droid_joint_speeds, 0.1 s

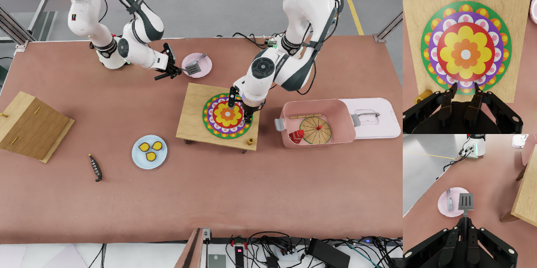R joints 88 -5 -30 -154 69 149 -116, 174 -111 136, -31 51 -81, 91 40 -10, 20. L joints -24 10 -10 -122 6 131 62, 473 224 186, 0 3 -100, -98 18 0, 50. Camera 869 35 1046, -34 -2 -94, 0 100 -2

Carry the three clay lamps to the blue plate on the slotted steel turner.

[0.13, 0.17, 0.16, 0.13, 0.49, -0.06, -0.39, 1.00, 0.00, 0.00, 0.00, 0.00, 0.00, 0.00, 0.00, 0.44]
